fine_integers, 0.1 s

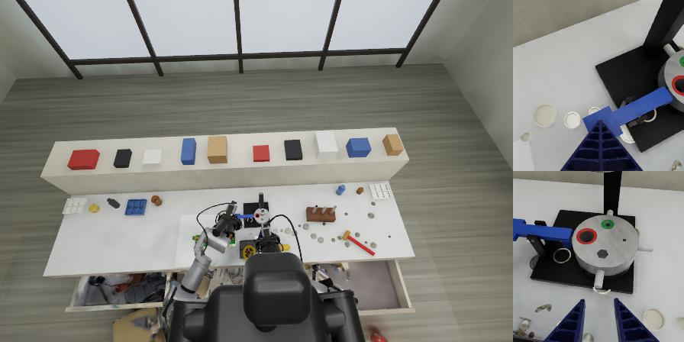R 376 -34 63, 80 15 -57, 18 -98 0, 29. L 459 110 82, 64 -29 -71, -41 -91 0, 0. Camera 31 19 1317, 49 -2 -87, -5 -100 0
37637,-3423,6334,-27029,-2482,-14048,2924,45890,11013,8187,27020,-5822,11194,0

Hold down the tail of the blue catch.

38828,-3211,5569,-27024,-2475,-14047,2888,45919,10883,6658,27024,-5834,11201,0
